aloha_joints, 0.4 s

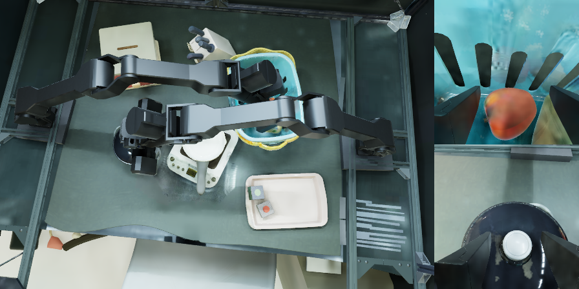R joints 3 142 123 -24 3 3, -65 177 94, -3 72 -70, 100 4 0, 47. L joints 11 151 133 -26 1 -9, 88 -197 58, 8 -70 -71, -96 -24 12, 66. Camera -237 -57 859, 23 2 -97, 9 -100 0
[0.188, 2.644, 2.315, -0.453, 0.012, -0.166, 0.76, 0.052, 2.486, 2.141, -0.427, 0.048, 0.048, 0.54]

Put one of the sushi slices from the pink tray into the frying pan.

[0.168, 2.601, 2.271, -0.410, -0.055, -0.152, 0.71, 0.052, 2.486, 2.141, -0.427, 0.048, 0.048, 0.54]
